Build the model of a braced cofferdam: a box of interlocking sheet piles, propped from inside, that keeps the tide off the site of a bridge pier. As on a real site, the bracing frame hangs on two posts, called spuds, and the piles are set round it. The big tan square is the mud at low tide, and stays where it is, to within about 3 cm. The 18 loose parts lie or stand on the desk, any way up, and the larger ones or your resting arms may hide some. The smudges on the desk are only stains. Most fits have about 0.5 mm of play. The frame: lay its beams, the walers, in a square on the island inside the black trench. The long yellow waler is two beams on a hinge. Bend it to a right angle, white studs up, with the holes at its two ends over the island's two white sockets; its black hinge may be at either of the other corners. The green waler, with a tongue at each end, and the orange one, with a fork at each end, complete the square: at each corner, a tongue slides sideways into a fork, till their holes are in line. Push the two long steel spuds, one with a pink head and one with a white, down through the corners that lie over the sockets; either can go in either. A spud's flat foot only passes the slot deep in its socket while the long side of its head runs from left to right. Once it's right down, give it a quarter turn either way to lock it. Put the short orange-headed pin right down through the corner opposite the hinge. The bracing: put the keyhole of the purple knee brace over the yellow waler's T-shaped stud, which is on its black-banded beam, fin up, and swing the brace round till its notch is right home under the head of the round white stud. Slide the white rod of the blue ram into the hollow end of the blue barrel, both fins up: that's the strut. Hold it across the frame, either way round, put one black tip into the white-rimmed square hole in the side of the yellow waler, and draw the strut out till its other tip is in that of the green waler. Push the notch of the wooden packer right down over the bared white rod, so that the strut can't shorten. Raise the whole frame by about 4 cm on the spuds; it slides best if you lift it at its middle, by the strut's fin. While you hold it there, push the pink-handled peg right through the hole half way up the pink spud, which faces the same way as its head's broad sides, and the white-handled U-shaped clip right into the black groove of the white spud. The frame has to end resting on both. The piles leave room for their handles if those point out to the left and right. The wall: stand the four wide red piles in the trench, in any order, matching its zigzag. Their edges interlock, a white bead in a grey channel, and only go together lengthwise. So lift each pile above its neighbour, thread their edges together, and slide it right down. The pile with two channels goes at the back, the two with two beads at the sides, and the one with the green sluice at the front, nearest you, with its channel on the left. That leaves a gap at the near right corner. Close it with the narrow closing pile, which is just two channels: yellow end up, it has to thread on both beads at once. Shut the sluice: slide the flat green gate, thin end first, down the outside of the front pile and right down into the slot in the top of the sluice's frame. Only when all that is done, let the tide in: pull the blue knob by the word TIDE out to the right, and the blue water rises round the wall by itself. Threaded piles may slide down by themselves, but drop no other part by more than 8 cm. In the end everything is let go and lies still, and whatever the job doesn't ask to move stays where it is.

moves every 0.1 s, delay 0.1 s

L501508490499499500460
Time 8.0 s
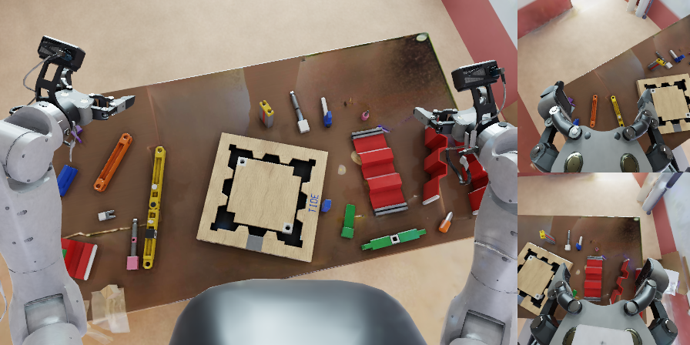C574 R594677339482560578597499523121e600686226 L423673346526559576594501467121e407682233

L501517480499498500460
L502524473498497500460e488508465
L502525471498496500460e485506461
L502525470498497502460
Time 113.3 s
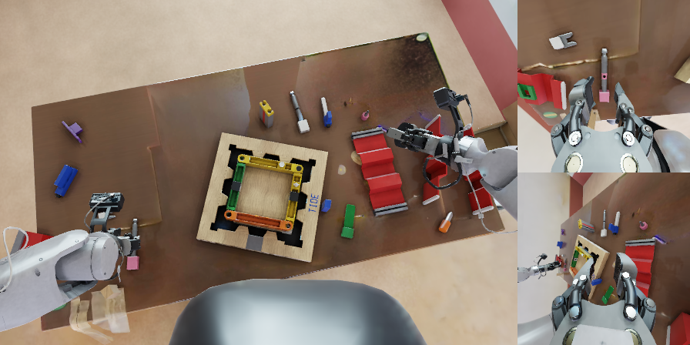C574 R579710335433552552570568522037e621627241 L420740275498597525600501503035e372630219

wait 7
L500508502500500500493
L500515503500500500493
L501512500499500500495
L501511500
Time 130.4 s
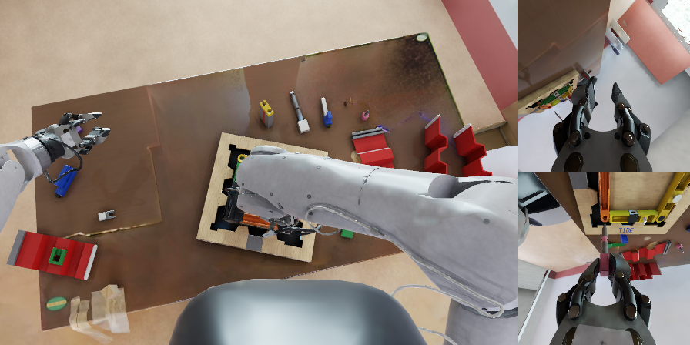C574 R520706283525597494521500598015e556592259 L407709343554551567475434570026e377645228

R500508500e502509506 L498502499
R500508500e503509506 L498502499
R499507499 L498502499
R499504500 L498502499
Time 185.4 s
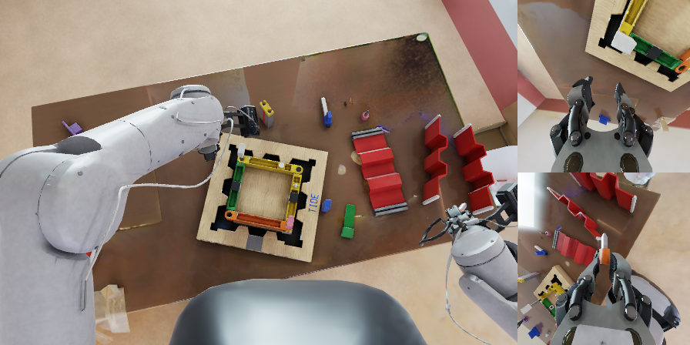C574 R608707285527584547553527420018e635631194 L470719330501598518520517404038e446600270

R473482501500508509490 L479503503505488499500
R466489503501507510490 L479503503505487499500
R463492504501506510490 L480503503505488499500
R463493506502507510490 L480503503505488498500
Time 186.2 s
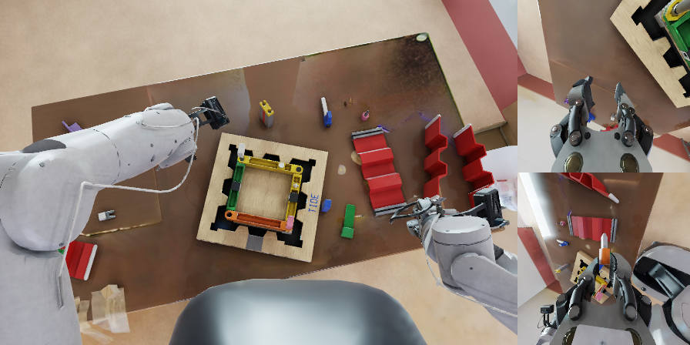C574 R583700285514590542522538410018e634639207 L454722333496595532552529420038e437599270

R461499503501506511490 L479505501504488498500
R461498504501507510490 L479504503505488499500
R461498503501507510490 L479505502505487499500
R461498503501507510490 L480505501504488498500
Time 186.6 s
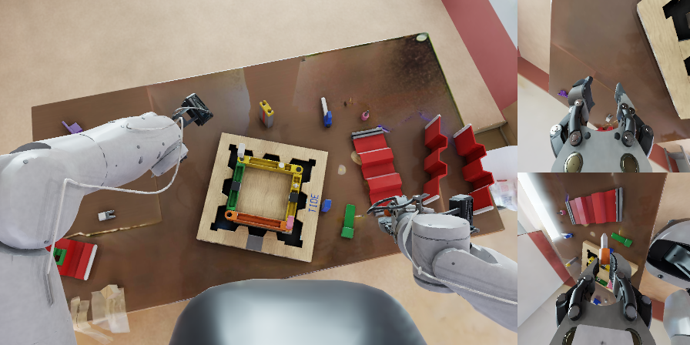C574 R568700286505591542504541409018e631645216 L446724334492592538566534432039e433600270

R462499503501507510490 L480505501504488498500
R461499504501507511490e490504526 L479504502505487499500
R463499504501507511490e490500526 L480505502505488499500
R464497505501507510490 L480505502505488498500
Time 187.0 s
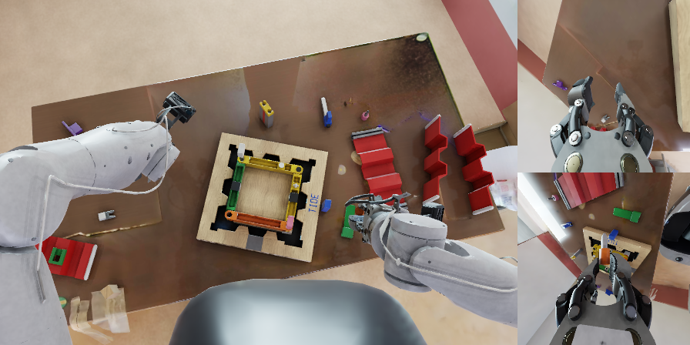C574 R553700287496591542487541410018e627650226 L438725334486590542577537447039e428602270

R462498504501508510490 L480505502505487498500
R462499503501507510490 L481504501504488498500
R462500501500507510490e486498525 L482504502504488498500
R462500501500508510490e485494526 L480504503505487499500
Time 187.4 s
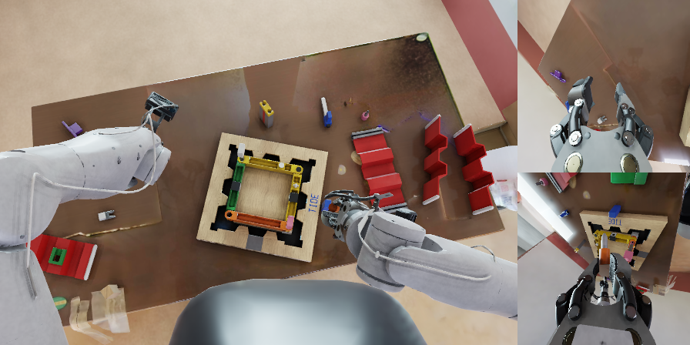C574 R539700288488589544470538413018e621653235 L430727335481587545585538464039e424604270

R464497504502506509490 L481504503505488499500
R463498504501506510490 L481504503505488498500
R462500503500508511490 L480504504506487498500
R462500502500508510490e480496524 L480504503505488498500
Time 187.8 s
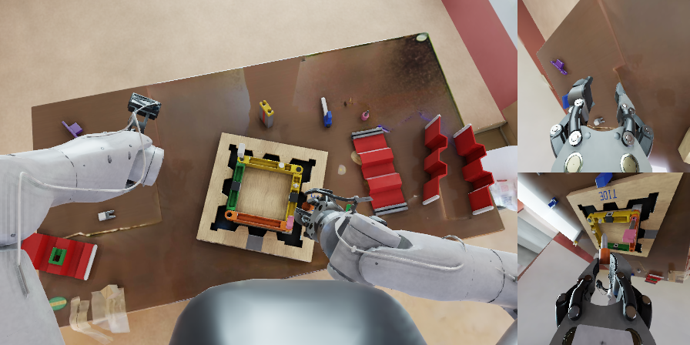C574 R525700289481587546454533418018e614653244 L422729335474584548591539482039e419608269

R462500501501507510490e480492524 L481504503505488498500
R463498504502507509490 L479503504506487499500
R463499503501507510490 L481504503505488498500
R462504502501507511490 L481505503505488498500
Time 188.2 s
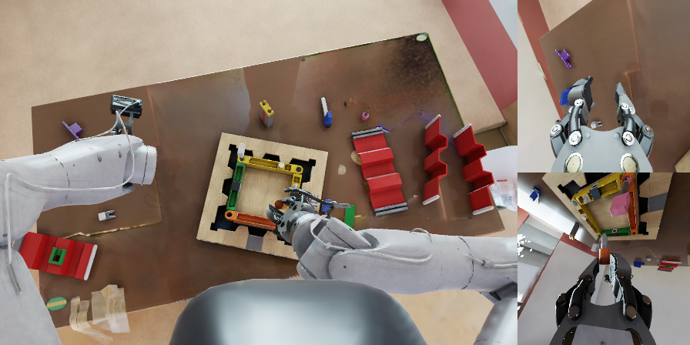C574 R510700290474583550440526425018e605654252 L415730336467581549593537501039e415612269

R463508501500507511490e475509514 L479504504505487499500
R465510499499507510490e475510512 L480504503505487498500
R469515501500507509490 L480503503505487498500
R469521501501508510490 L478504503505487499500e497509500
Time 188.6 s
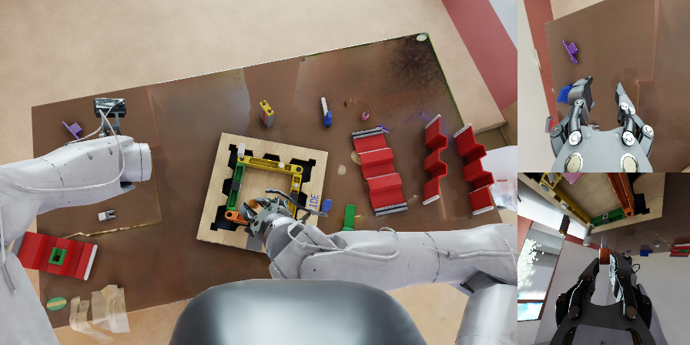C574 R496702291467578554428516432018e596660256 L407732337460578548592535519039e411617268

R472526498499508509490 L480504503505488499500e500508501
R475529497499507510490e480543480 L479503503506488499500
R478532499500508510490e483549470 L477504503506487499500
R484533496498508509490 L479504502505487498500
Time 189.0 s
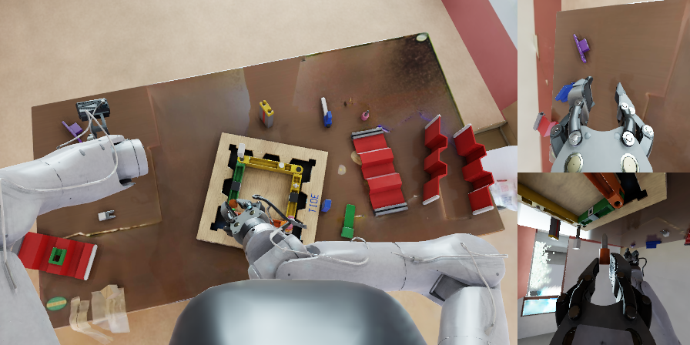C574 R487709292463572559420508440018e589670253 L400734338454576547588532535039e410620268

R490529495498504505490 L477505503506486498500
R497525497 L474506505507484498500e503512502
R500516499e496519479 L480505502504489499500e507506504
R500507499e496518480 L484503504503492500500
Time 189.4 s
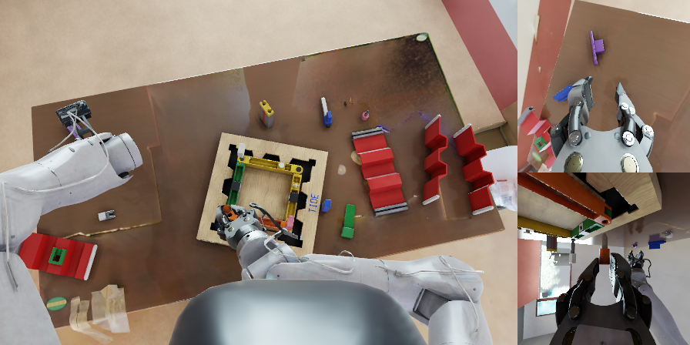C574 R482721291462570560416501445018e585683244 L390736338447573542579525557039e408626267

R500502498 L484504504504490499500
L485505504504490499500
Re497509489 L489504502503493500500
Re495512485 L491503503502496500500
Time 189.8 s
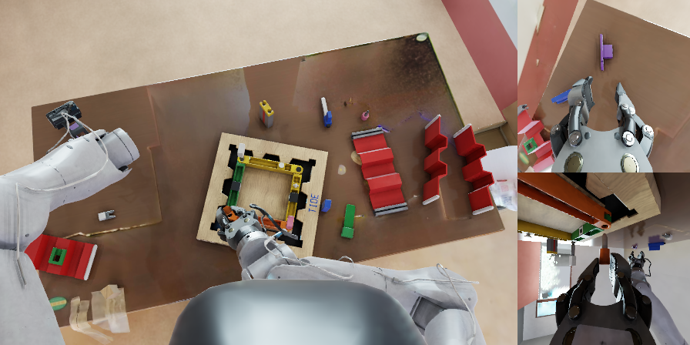C574 R482722291462570560416501446018e584687239 L385738339442572539572521567039e410629268

R499501498 L494504503e509502504
L495504504e511502505
L494503505
Re495509488 L493503504
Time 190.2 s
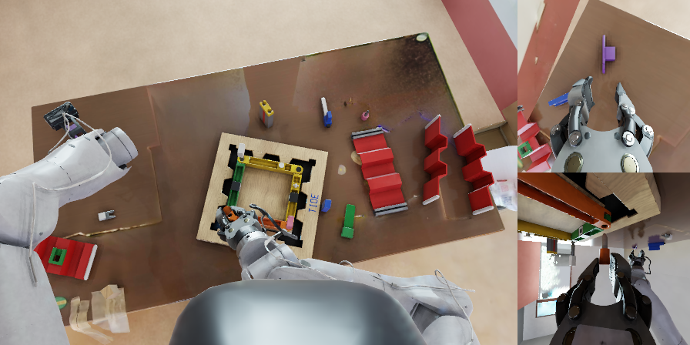C574 R482723291462570560416500446018e583690235 L383740340442571539570520568039e412631269

Re494511485 L494505503
R500501498 L496502502
L498500502
hold
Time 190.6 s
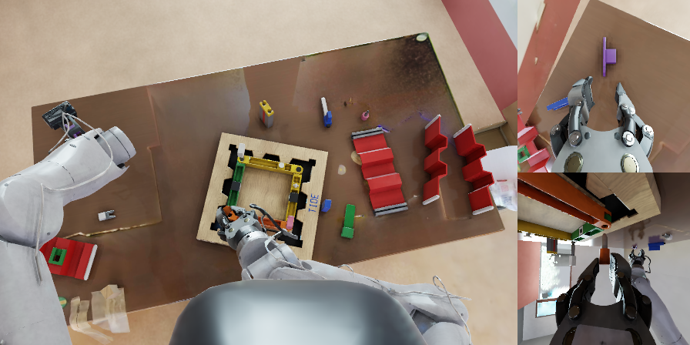C574 R482723291462570560416501446018e581692232 L381741341441571538570520569039e413633269

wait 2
R500502500497500499505
R500504500494500497500
R499504502493500497500
R499502503494500497500e489501503
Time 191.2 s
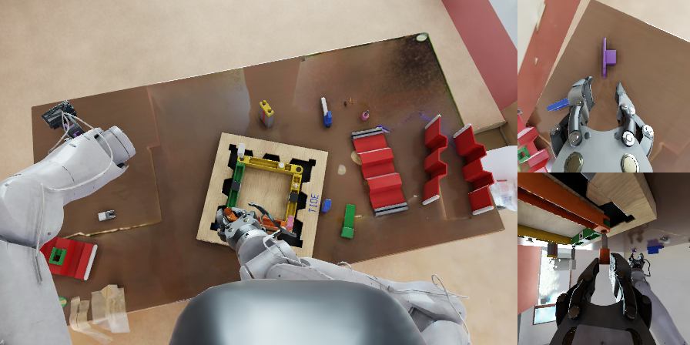C574 R483724290463574556416500446018e580692233 L381741341441571539570520569039e413633269

R500505503497500499500e492504496
R499508501
R500513499
R501513500
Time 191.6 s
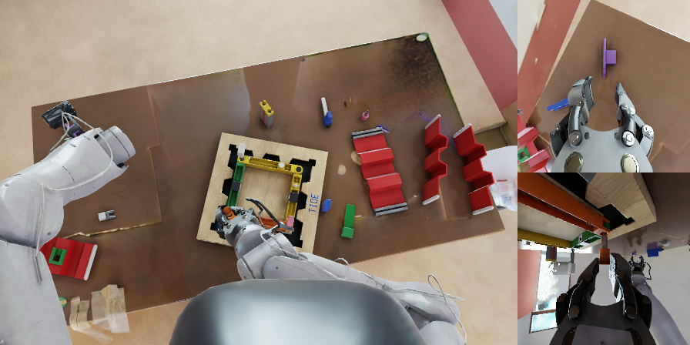C574 R482726291464577553416499445018e578693232 L381741342441571539570520569039e413633269

R501510500
R501509499
R501508500
R501509500e496505492
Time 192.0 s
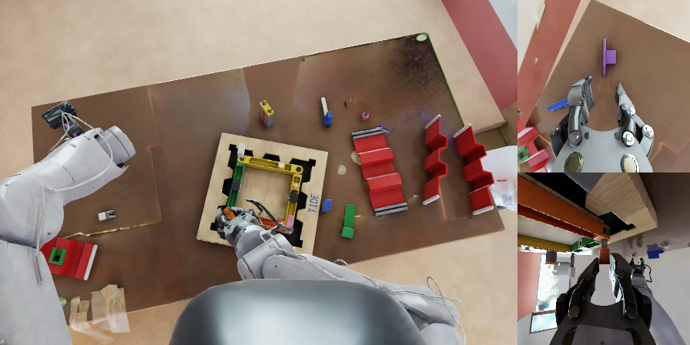C574 R482729291464577553416498446018e578694231 L381741342441571539570520569039e413633269

R501509500e496505491
R500509499
R500508500
R500505500
